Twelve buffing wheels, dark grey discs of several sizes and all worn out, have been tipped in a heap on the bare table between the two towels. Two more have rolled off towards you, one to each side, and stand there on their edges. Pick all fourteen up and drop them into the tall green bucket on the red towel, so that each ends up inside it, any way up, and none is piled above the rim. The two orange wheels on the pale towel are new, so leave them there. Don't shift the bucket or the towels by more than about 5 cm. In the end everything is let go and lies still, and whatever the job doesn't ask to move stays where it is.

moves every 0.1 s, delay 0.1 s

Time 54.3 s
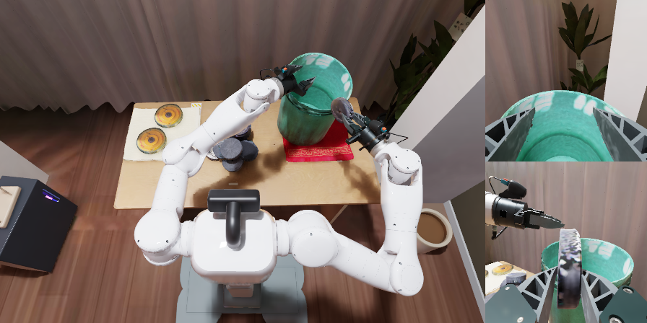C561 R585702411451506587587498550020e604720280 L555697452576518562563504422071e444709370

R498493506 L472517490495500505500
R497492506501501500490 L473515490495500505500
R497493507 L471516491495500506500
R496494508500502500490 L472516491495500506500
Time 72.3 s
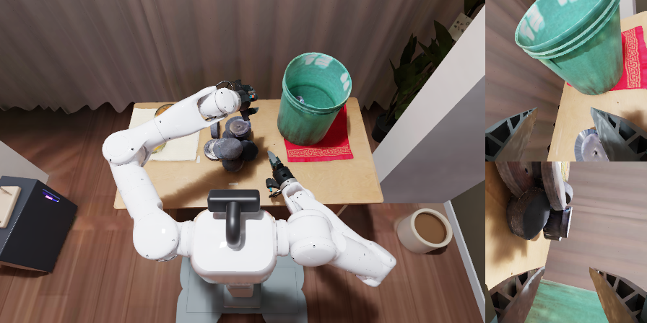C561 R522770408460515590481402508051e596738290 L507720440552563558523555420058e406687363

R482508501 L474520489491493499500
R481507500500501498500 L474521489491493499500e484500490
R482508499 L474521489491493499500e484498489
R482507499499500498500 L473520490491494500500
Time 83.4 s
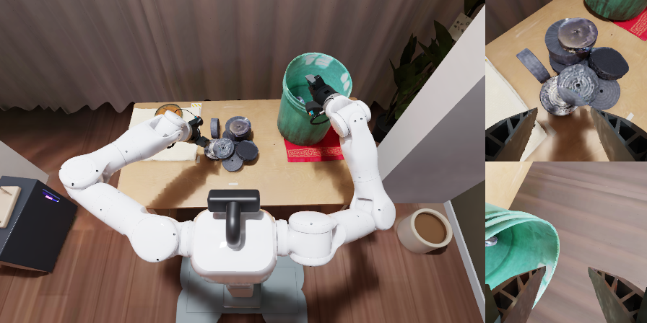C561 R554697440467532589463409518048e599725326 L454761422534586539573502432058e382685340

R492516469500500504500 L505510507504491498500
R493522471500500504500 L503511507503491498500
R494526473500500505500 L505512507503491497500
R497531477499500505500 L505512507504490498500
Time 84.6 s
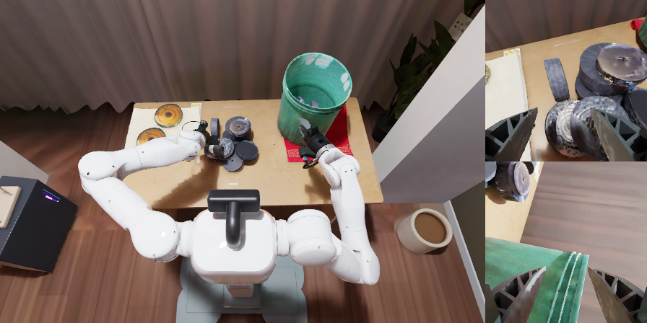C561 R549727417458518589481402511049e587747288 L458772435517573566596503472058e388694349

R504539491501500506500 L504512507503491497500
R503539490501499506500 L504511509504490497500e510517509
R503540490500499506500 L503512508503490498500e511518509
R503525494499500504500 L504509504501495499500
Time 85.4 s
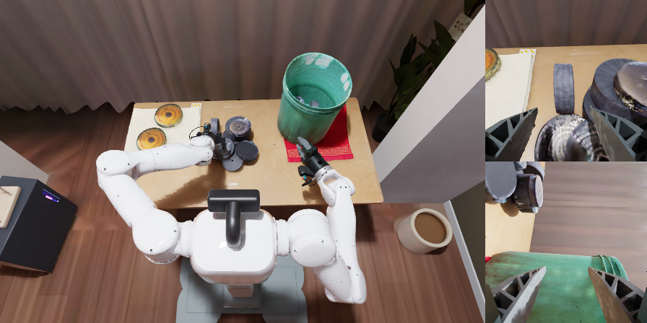C561 R550749410454508588494400506049e576751275 L459778441504565576600499495058e395702355

R501513496499501501500 L502504503
R501512495 L500504504
R501514495500500501500 L501504504500499500500
R501511496 L501504503
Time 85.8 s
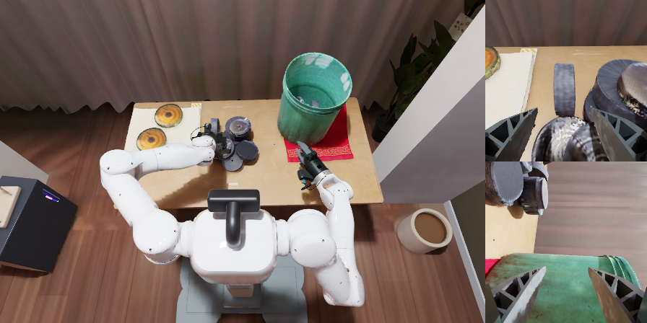C561 R550753409454508588495400506049e575751273 L459779442503565576600499497058e396703356

R500511497 L501504502
R500509497 L501503502500499499500
R500510496499500501500 L501503502
R501509496 L501503502
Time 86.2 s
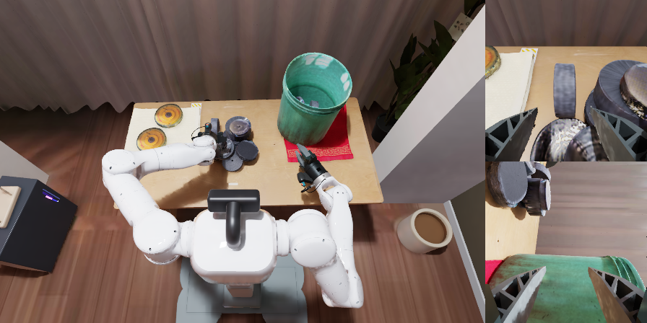C561 R550756408453507588496400505049e574751272 L459780443502565576600499498058e397704356

R501507498 L501502501
R501504499 L501502500
R500503500
R500503500
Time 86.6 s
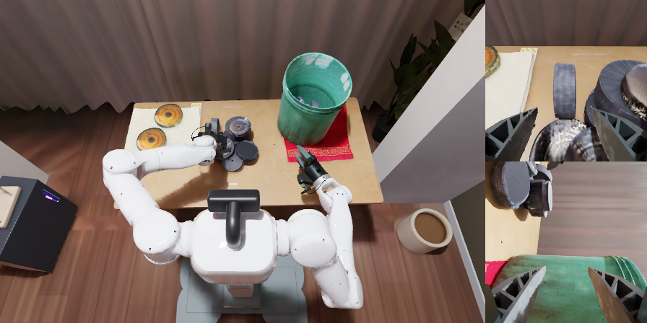C561 R550758407453507588496400506049e573751271 L459781444502565576600499499058e398704356

R501502500
hold
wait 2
L501504508499500499500
L502509516497500498500
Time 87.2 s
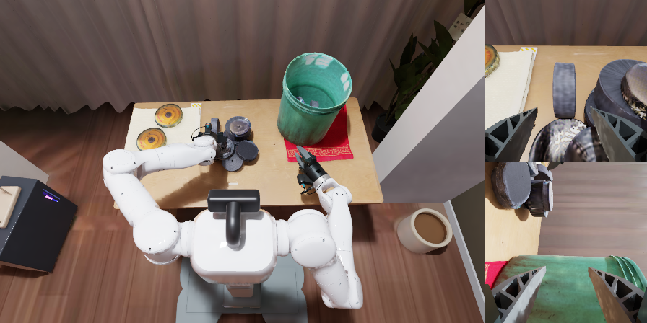C561 R550758407453507588496400506049e573751271 L460781444502565576600498498058e398705357

L501506511
L500506509
L501510510
L499510510
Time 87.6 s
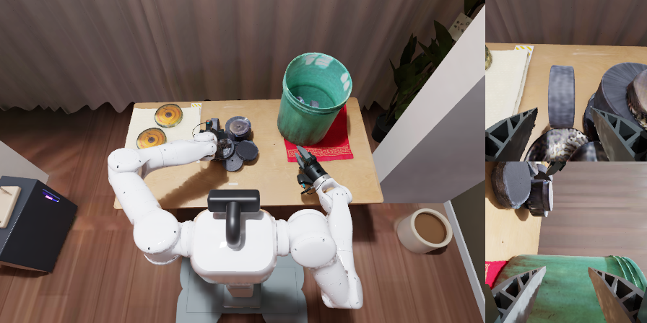C561 R551758407453507588496400506049e573751271 L460784449503567575600496499058e401706359

L499507506
L499506505
L500506505
L500506505
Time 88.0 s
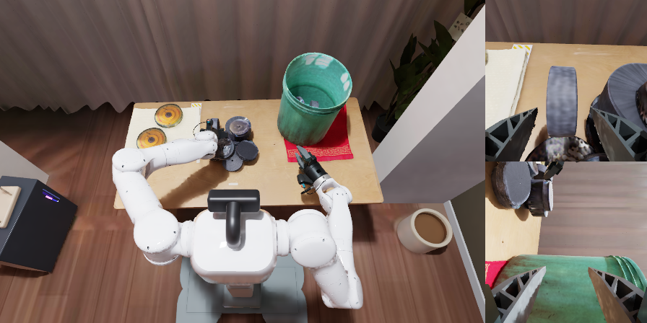C561 R551758407453507588496400506049e573751271 L460787452503567575600496499058e403707360

L500505505
L500505504
L500504502500500501460
L500503502500500501460
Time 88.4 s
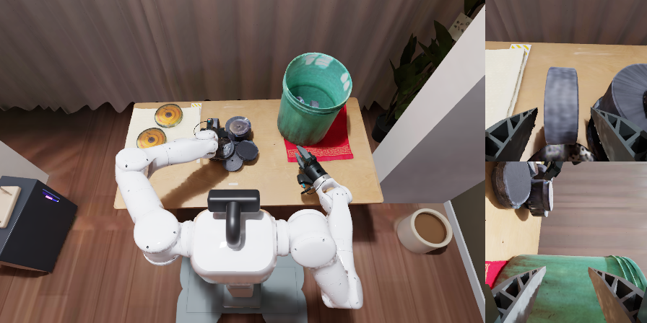C561 R551758407453507588496400506049e573751271 L461789454503567575600496499051e405708360

L499502501500500500460
L499502500500501500467
L500502499499501500467
L499501499499500500467
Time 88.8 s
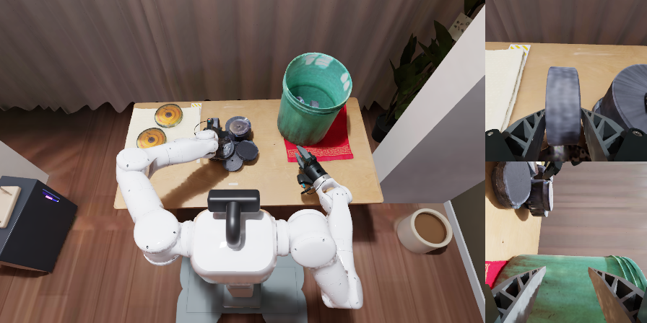C561 R551758407454507588496400506049e573751271 L461789455504566575600496499033e405709361

L499501499
hold
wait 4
L500489499
L501476499
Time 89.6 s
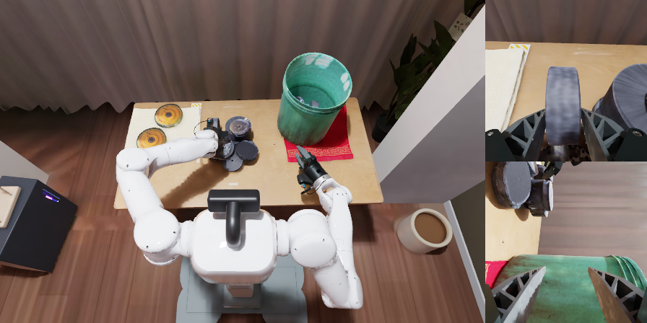C561 R551758407454507588496400506049e573751271 L460789454503567574600496499033e405708360

L507457501504503499490
L512444503506505498490
L515440502507505498490
L519438502508505497490e488489493
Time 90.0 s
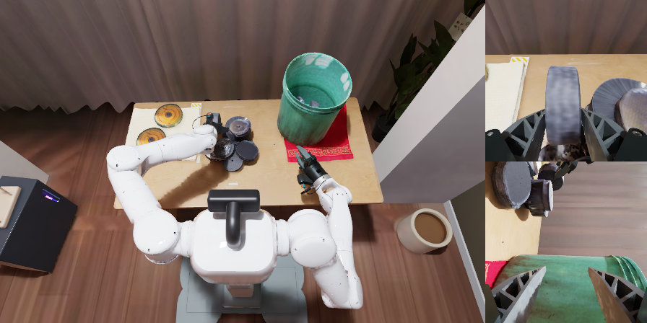C561 R551758407454507588496400506049e573751271 L463774453507565575600496494033e401702359

L523439501508506497490e492492495
L525440502508505497490
L528441501508505497490
L531441501509506497490
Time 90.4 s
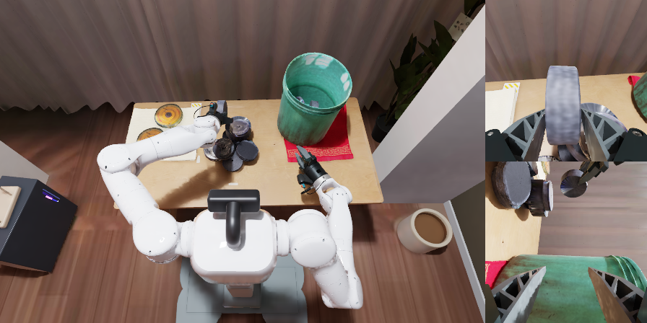C561 R551758407454507588496400506049e573751271 L472752452515558580599494486033e398697358

L534444501508506498490
L535445501507506498490e510494507
L538445501507507498490e512495508
L539448501507507497490
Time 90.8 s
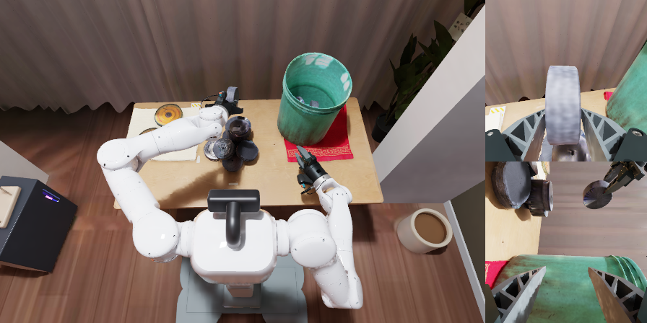C561 R551758407454507588496400506049e573751271 L487729451525550583597493476033e402692360

L540450501507507498490
L541450502506507498490
L545453501505508498490
L546454502505508499490
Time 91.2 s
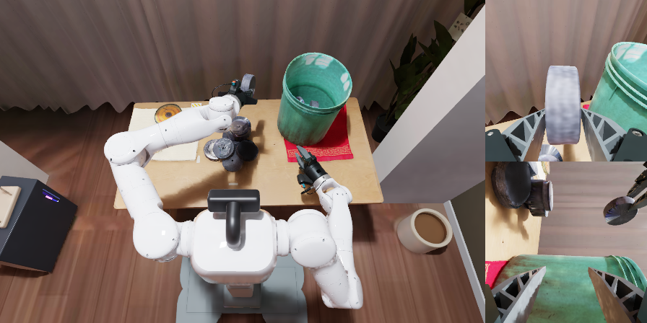C561 R551758407454507588496400506049e573751271 L504712451534544583593493465033e410688364

L541462502504507499490e526495510
L535468501504506498490e523499508
L532476501503505498490
L531479501502505499490
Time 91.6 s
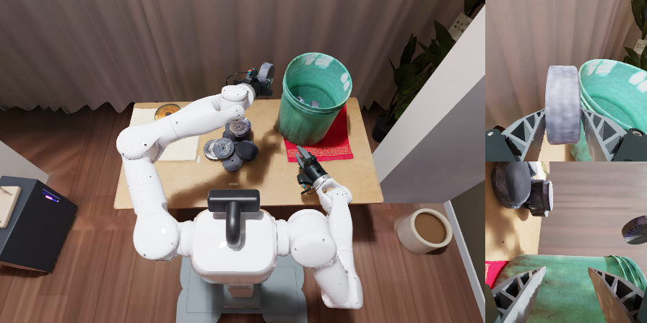C561 R551758407454507588496400506049e573751271 L517702451542541581590494457033e418685367

L532478502503506499490
L533480502503506499490
L533483502502505499490
L534484501502505499490
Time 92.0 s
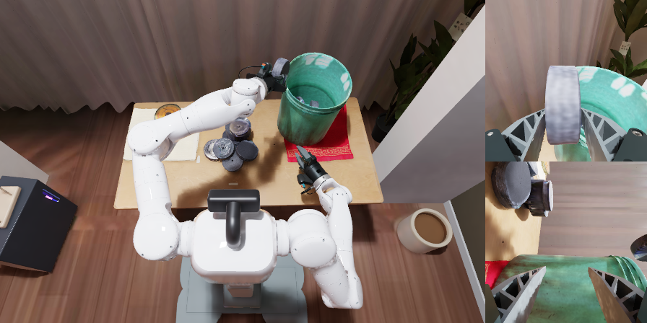C561 R551758407454507588496400506049e573751271 L532696451550540577585494448033e429683369

L534487502503505499490e527502504
L535490502503505499490e528505503
L522496500501503498490
L518498500501502499490
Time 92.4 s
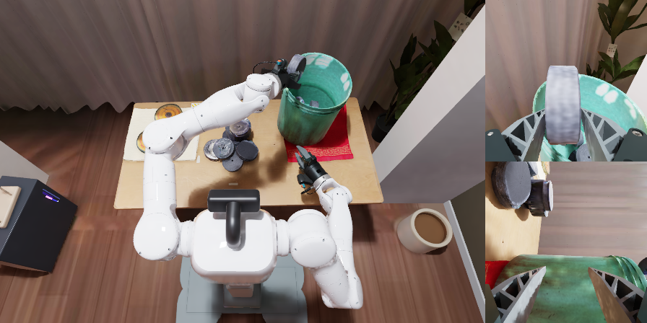C561 R551758407454507588496400506049e573751271 L543693451554538575582495443033e438683371

L520498503502503499490
L523498501502503499490
L512497502
L510498501501501499490
